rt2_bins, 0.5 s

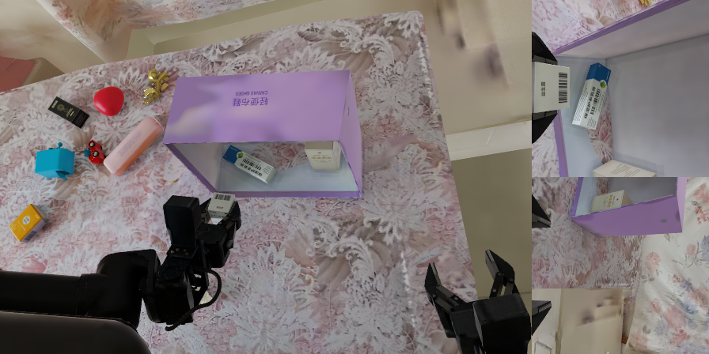R 252 -270 170, 85 23 -47, 26 -96 0, 69. L 346 128 91, 78 -3 -63, -10 -99 -7, 40. Camera 155 -198 890, 29 28 -91, 8 -96 -27

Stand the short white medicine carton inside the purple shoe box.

0 128 128 128 128 128 128 89 134 105 126 123 106 132 255
